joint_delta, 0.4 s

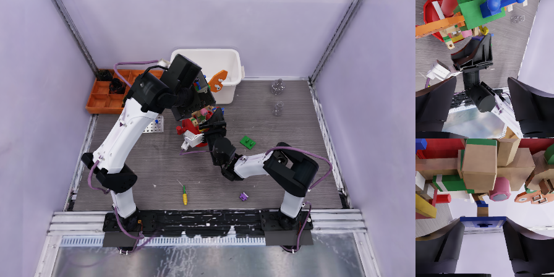R joints 53 103 42 65 41 -94, 362 -37 212, 97 22 6, -6 0 100, 62. L joints -46 105 138 -84 -11 -60, 287 24 363, 58 -31 -75, 18 -85 49, 86. Camera -171 7 968, 49 -1 -87, -1 -100 0

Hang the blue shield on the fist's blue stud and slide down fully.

R498497491493491506485 L500500500500500500501
